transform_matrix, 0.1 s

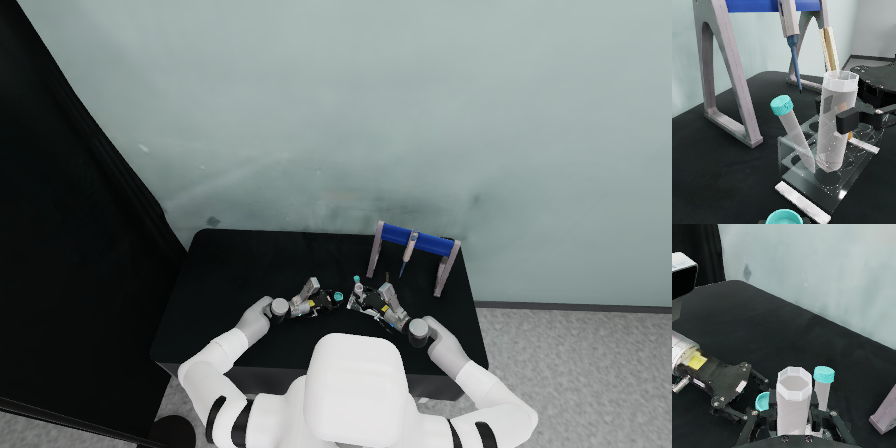R 479 -27 125, 62 75 -21, 77 -64 0, 28. L 497 55 26, 48 -80 -36, -86 -51 0, 33. Camera -94 24 1215, 63 4 -78, 9 -100 1
right matrix: 0.130 0.772 0.622 0.479 0.165 -0.635 0.755 -0.027 0.978 0.005 -0.210 0.125; gripper: 0.028
left matrix: 0.181 -0.859 0.478 0.497 -0.307 -0.512 -0.803 0.055 0.934 -0.001 -0.357 0.026; gripper: 0.033

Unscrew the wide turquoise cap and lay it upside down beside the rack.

right matrix: 0.132 0.774 0.619 0.478 0.164 -0.633 0.756 -0.027 0.978 0.002 -0.211 0.111; gripper: 0.000
left matrix: 0.183 -0.861 0.475 0.495 -0.310 -0.509 -0.803 0.054 0.933 0.000 -0.360 0.020; gripper: 0.000
